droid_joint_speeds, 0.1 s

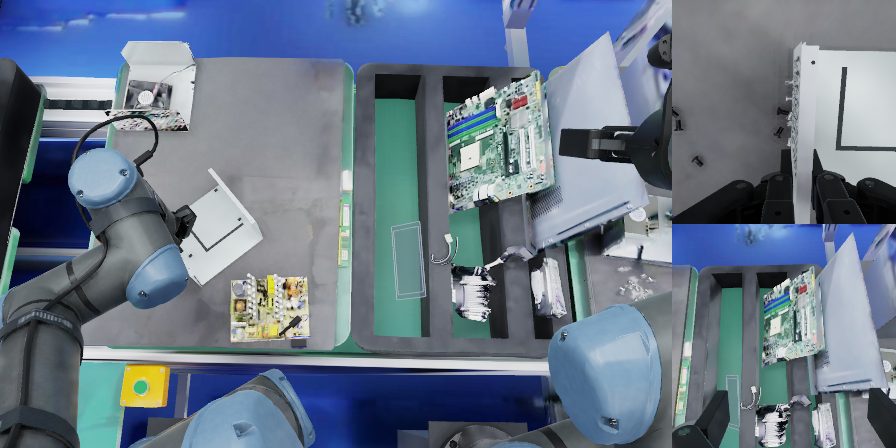R joints -73 -54 -111 -77 81 16, 374 -295 444, 48 -1 -87, -3 -100 0, 88. L joints -59 -83 -140 -47 90 -13, 354 286 72, 0 0 -100, 68 -74 0, 12. Camera 90 2 992, 32 1 -95, 1 -100 0

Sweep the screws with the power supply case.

[0.00, 0.00, 0.00, 0.00, 0.00, 0.00, 0.00, 0.19, 0.11, -0.09, -0.02, 0.00, 0.19, 0.87]
